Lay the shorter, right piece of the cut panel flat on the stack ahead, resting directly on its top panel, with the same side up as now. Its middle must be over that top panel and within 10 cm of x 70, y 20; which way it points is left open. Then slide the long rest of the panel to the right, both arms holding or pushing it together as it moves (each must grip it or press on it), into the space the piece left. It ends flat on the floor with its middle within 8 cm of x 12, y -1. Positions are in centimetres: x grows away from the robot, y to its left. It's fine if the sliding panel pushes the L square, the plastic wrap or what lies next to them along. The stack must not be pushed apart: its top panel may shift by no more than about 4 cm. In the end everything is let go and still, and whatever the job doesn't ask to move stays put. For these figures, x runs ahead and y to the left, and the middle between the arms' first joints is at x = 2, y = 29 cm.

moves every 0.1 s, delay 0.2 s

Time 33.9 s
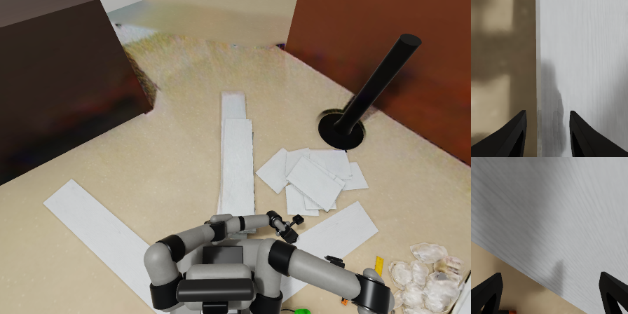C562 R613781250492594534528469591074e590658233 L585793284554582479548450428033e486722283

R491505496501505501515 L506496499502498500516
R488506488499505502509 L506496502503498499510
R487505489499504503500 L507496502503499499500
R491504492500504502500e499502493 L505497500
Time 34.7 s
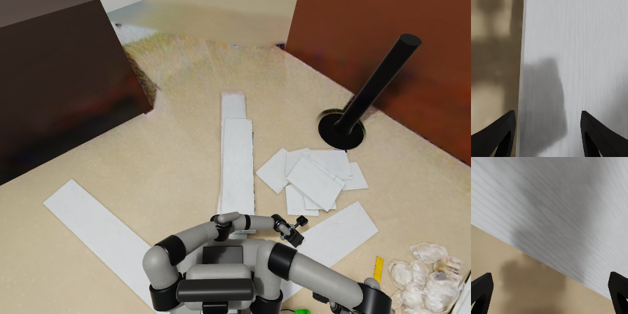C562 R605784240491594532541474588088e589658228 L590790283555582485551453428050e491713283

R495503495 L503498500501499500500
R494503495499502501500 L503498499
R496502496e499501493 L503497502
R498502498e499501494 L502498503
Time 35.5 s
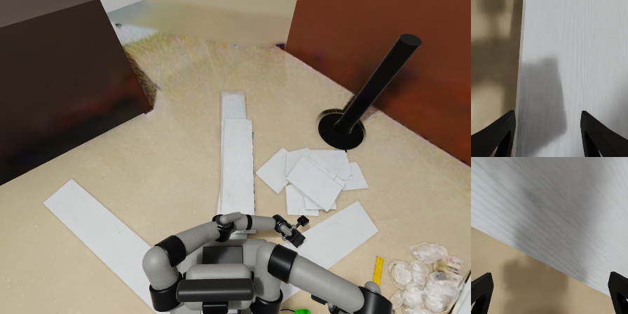C562 R603785238491594532543475587088e589658226 L591790283555583487552454428050e492711283

hold
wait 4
R498510500500502500500 L497507500
R496520500500503501500 L495514500501499500500
R491525499499503502500 L494517498
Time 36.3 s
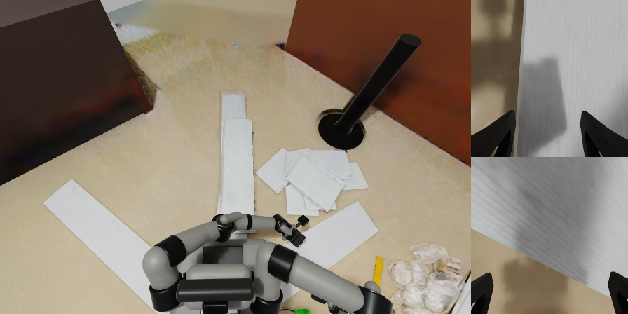C562 R604786239492594532543474586088e589659227 L591790284555583488552455427050e493711283

R490526495498503502500 L494517495
R492524496499504501500 L496513494
R491524497499503501500 L500508492
R491514502 L503504491
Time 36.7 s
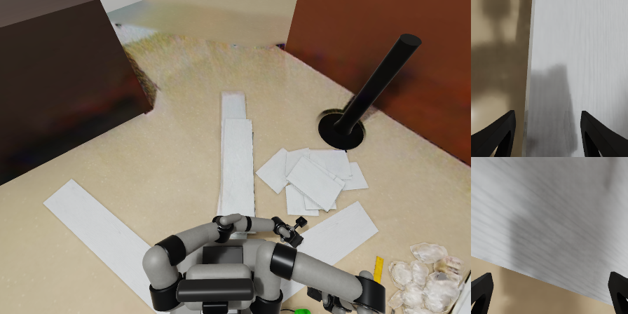C562 R602794240492594532548475584088e593667232 L589794283555583489552456427050e492713282

R492506507 L503502491
R494500511 L505500490
R492499511 L504501490
R489498508501502502500 L502501491499501501500
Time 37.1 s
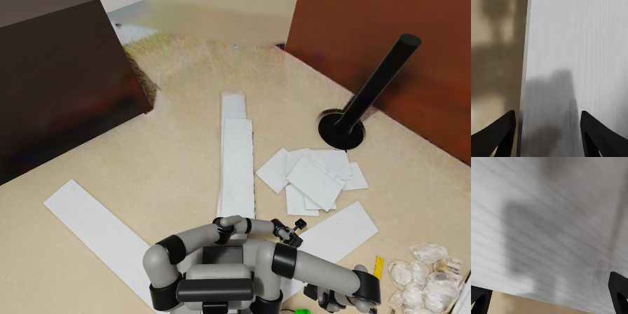C562 R600800240493595530549477584089e595672235 L590796281555583489552455428050e492715281

R488497505501503502500 L500499492
R484495503501504502500 L498497491498503501500
R483494501501504502500 L498495490498505500500
R482494500500505502500 L497494489497506499500
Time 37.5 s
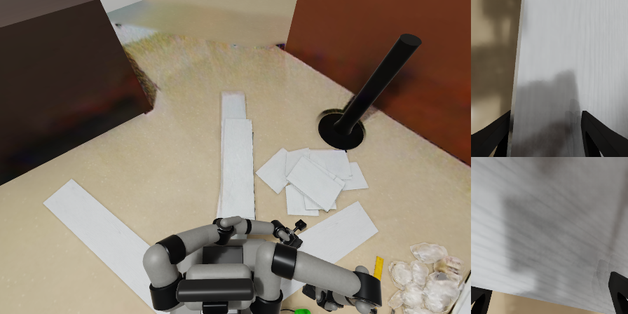C562 R599799240495595529551477583089e594671235 L589797280554583489553456427051e492715281

R482494500500505502500 L497493488497506499500
R480494501501506502500 L495493489496506499500
R479495499501506502500 L495493488496507499500
R479494499501506501500 L495493488495507499500
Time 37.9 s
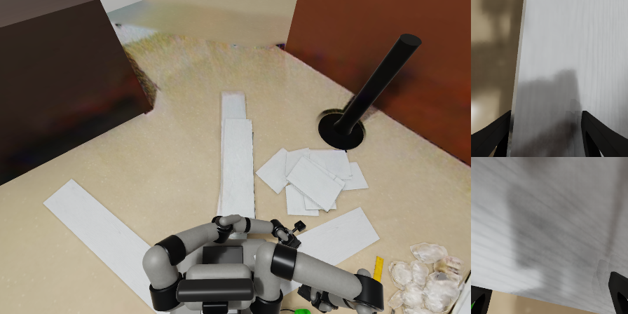C562 R593798239496596528556480580089e593668233 L586797279552584486549457424051e491714282

R479494500500506501500 L495493488496507499500
R479494501501506502500 L495493488496506499500
R481495502501505502500 L496493489496505499500
R487496505502503501500 L498494490497504499500
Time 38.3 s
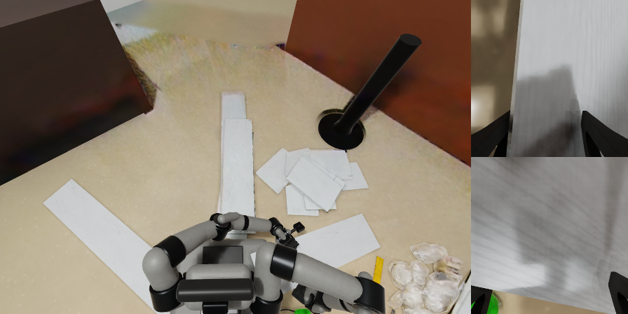C562 R587796236497597526562481576089e593667231 L583796277550584479543456421051e489712284

R487497507502502501500 L498496492497503499500
R488498506502502501500 L498496492497503499500
R487498506502503501500 L498496491497504499500
R488499508503502501500 L499496492498503499500
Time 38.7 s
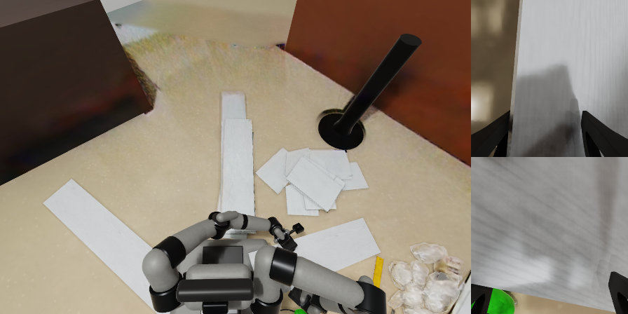C562 R584795234498597524566483573089e592665229 L581796275549584476540454420051e488711286

R489499509503501501500 L499496492497503499500
R489499508503501501500 L498497492497503499500
R489499508503502501500 L498497492497503499500
R490499508504501501500 L499497492498502499500
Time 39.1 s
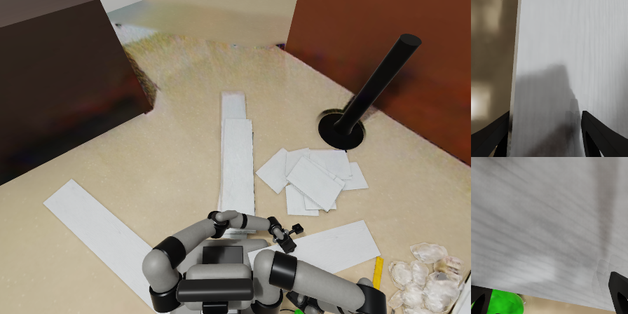C562 R581795233499597523568484572089e591665227 L580796275548584474537454420051e487710286

R492499508504500501500 L501497493
R493499508504500501500 L502496493
R494499508504500501500 L502496494
R494499507504500500500 L502496494
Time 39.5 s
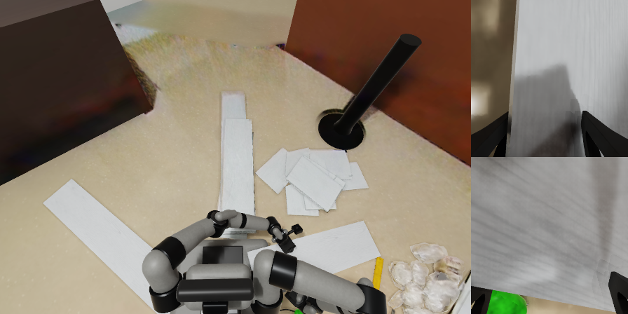C562 R580795233499598522569485571089e591665227 L579796274548584473536454419051e487710287

R496499505503500500500 L503496493
R496499505503500500500 L503496493
R496499505503500500500 L503496493
R497499505503500500500 L503497494
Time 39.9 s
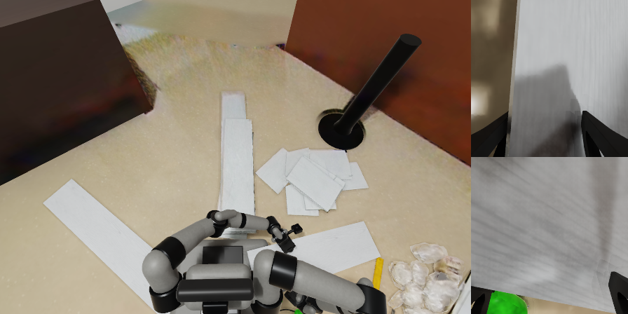C562 R580795234498597523569485571089e591665227 L578796275548584473536454419051e486710287

R497500506503500500500 L502497494
R497499506503500500500 L502497494
R497500505503500500500 L503497494
R497500505503500500500 L502497494
R497499506503500500500 L502497494
R498500506503500499500 L503497494
R498500505503500499500 L503497494
R498500505503500499500 L503497494
R498500505 L503497494
R502493496502500500500 L501496498
R504487485 L499494503
R520490484503502500500 L498493506
R534497486502502500500 L496496512
R535501489501501499500e505505513 L495500514
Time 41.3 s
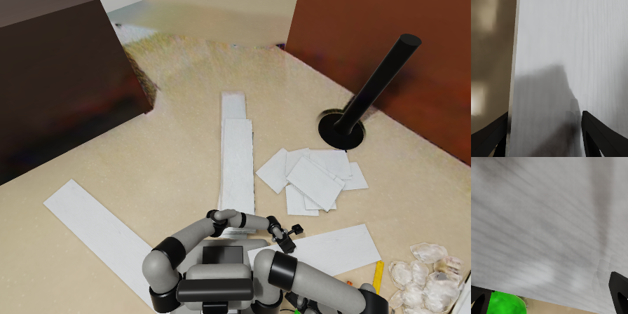C562 R580792233496596527569483570089e590663225 L579794273548583471534451420051e486709287

R531504492501501500500e508510518 L495500515
R531506488500502501500 L494501517500498501500
R538506485499502500500 L493501519
R535506496502501501500 L495505522498498501485
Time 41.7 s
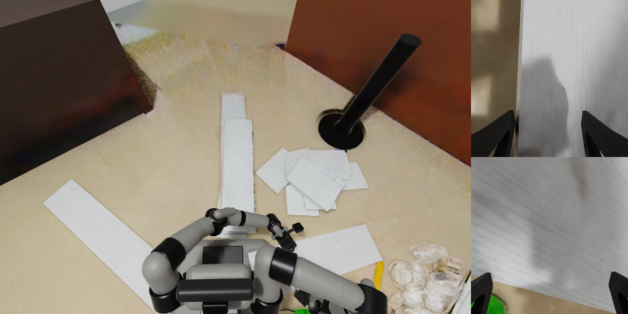C562 R592792234495594534571479568089e591664228 L579791275549581469533450420051e486708288

R536507497503501500500 L498507524496497500485
R536507496502501499500 L501508524497497500493
R535507494503502500500 L504506516496498500490
R536507490503502500500 L508504513495498499489
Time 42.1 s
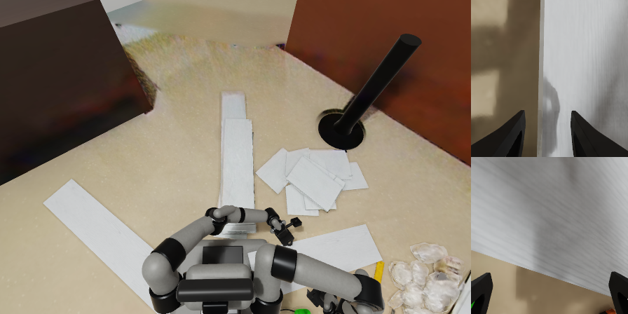C562 R604793235495592538572478565089e593670233 L578791280550580466534446423035e486707288

R535507486502501499500 L506505513495497499493
R533507485501501499500 L505506513495497499489e511506492
R534507486501502499500 L505506513495497499489e510510493
R533507489502502499500 L505506511495498500494
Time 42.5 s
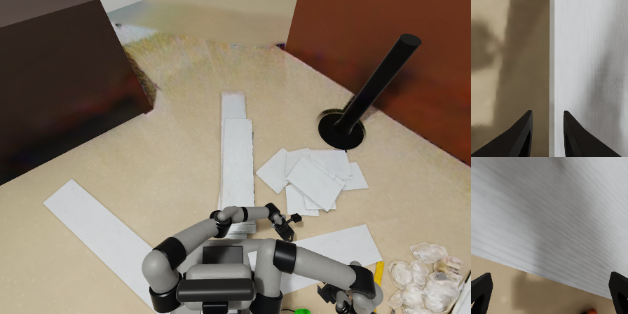C562 R619795238494589545574474562089e596681239 L581792284552575460534438429021e491707286

R519506489 L501507507496498501500
R515505490499500500500 L500509503496498501489
R516503493 L498509504497499501488
R519504493499500500500 L499508503497499500500
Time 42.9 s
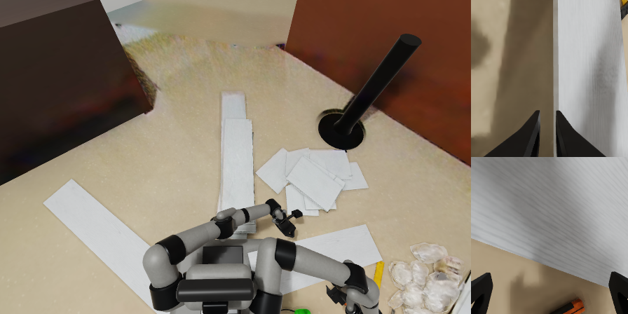C562 R630797238495587550576471559089e598691240 L584792288555572456534434433007e493712284

R513504492 L499508501497499500500
R510504491 L498508501
R509503491498500500500 L498507500498500501500e498524491
R510501493 L499507501e498523490
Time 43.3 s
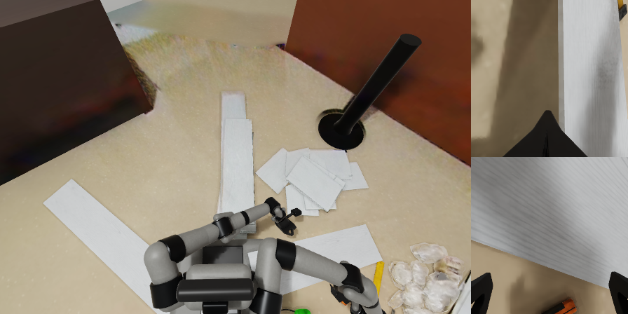C562 R635797239494585552576470557089e598697240 L585793289556569455534431436000e492719283

R508502492 L500508498497499501500
R508502493498500500500 L499508497497500502500
R509502493 L497507500499499501500
R506502492 L496506500
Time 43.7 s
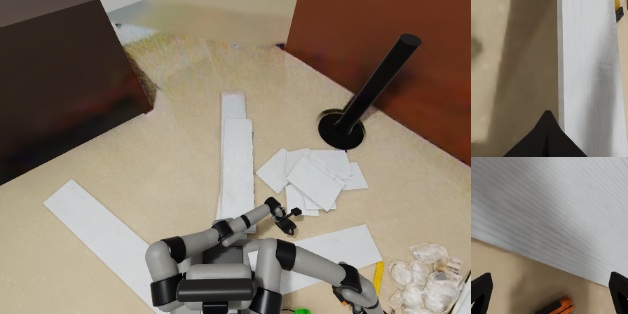C562 R638798239494585553577470557089e598700240 L585793290557568454533429438000e492725281

R503502492 L496507500
R502501493 L497505500
R502500494 L497505500
R503500494 L498504500
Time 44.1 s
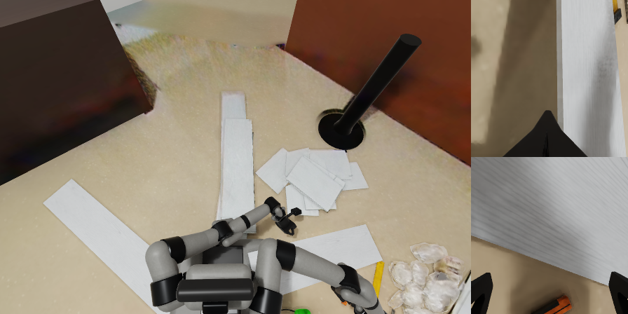C562 R639798239494585553577470556089e598702239 L586793290557567453533429438000e492726280

R503500493 L498503500
R502500494 L499502500
R501500496
R501500497
R501500498
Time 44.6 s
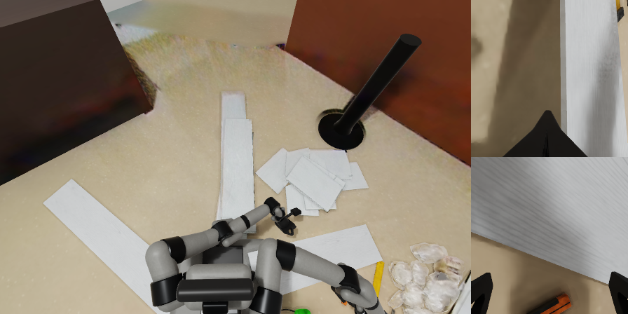C562 R640798238494585552577470557089e598702239 L585794290557568453534429438000e492726280

hold
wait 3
R502506499506504500500 L499504497
R505512498512507500500 L497508494
R501519496515509501500 L496511492501501501500
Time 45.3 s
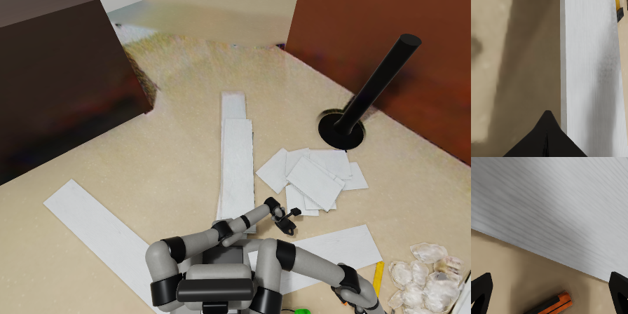C562 R641798238495585553577470556089e597704238 L585794290557568453534429438000e492726280

R496522491514509503500 L497510492
R498519491513509503500 L499507492
R501517491513509502500 L498507492502500500500
R499515494513509502500 L499505491
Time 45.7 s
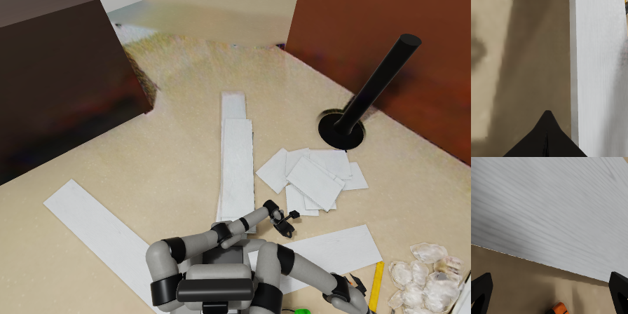C562 R643803239501574568582461541089e595717232 L584798287556568453535429438000e491729279

R496514496513509503500 L500504491
R493513503513509504500 L501501491
R491511509514509504500 L501499493
R490511512515509504500 L501498492
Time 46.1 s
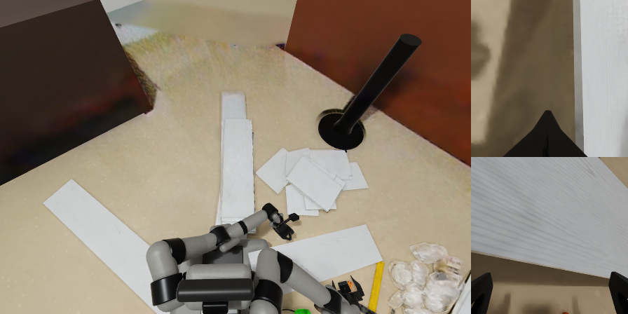C562 R645808239510558581587456521089e590729221 L583801284557569455535430437000e489733276

R492510513515510504500 L501499492
R494504506509506503500 L501499494e501498501
R497497502503502501500 L500499497e501496503
R504489500
